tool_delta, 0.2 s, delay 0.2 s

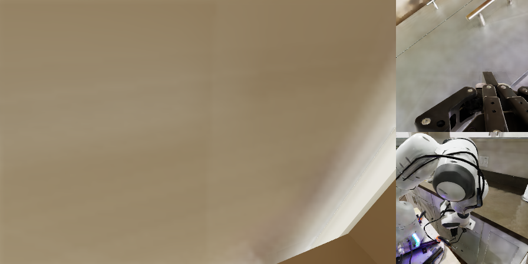R -80 1217 896, 24 87 42, 15 -46 87, 0. Camera 997, 0 58 82, 100 0 0

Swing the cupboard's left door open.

R514486414524510499500
